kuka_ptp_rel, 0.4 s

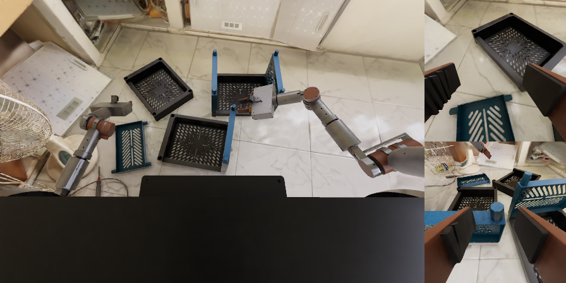R joints -76 68 75 -73 85 61 -81, 606 -133 259, 15 85 -51, 98 -17 0, 44. L joints -81 -90 91 -100 14 44 -20, 661 465 199, 74 1 -67, 1 -100 -1, 72. Torso joints 28. Base. Head 0 68. Camera 154 -1 941, 37 1 -93, 0 -100 0

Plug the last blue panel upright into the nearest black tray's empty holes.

R: PTP_REL {A1 -0.77, A2 -5.83, A3 2.01, A4 -11.13, A5 0.75, A6 3.37, A7 9.68}
R: GRIP(44.4)
SET_base({forward 0.0, left 0.0, turn_left -0.06})
